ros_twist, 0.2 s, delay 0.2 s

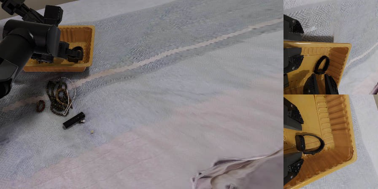R 552 153 70, 40 52 -75, 79 -61 0, 47. L 507 309 110, 58 -45 -69, -38 -89 26, 14. Camera 408 -733 818, 29 60 -75, 90 -44 0

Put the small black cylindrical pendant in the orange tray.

right_twist: {linear: {x: -0.027, y: -0.033, z: 0.078}, angular: {x: 0.00, y: 0.00, z: 0.00}}
right_gripper: {position: 0.048}
left_twist: {linear: {x: 0.000, y: 0.000, z: 0.000}, angular: {x: 0.00, y: 0.00, z: 0.00}}
left_gripper: {position: 0.003}
